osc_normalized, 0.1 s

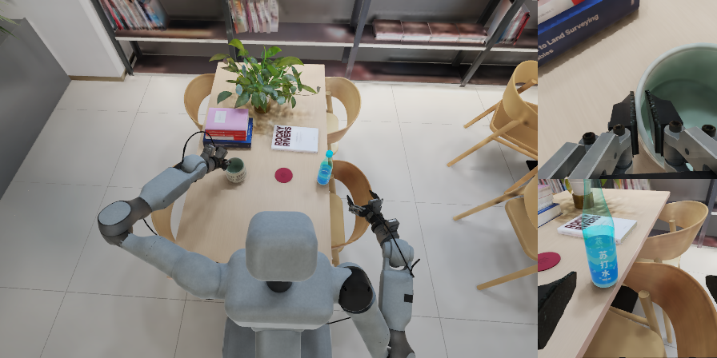R 419 -325 166, 92 28 -27, 28 -96 -2, 100. L 623 253 70, 57 -30 -76, -50 -87 -4, 8. Camera -186 9 1271, 51 3 -86, 4 -100 -2

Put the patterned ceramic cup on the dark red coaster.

[0.000, 0.000, 0.000, 0.000, 0.000, 0.000, -1.00, 0.005, -0.005, 0.007, 0.000, 0.000, 0.000, 1.00]
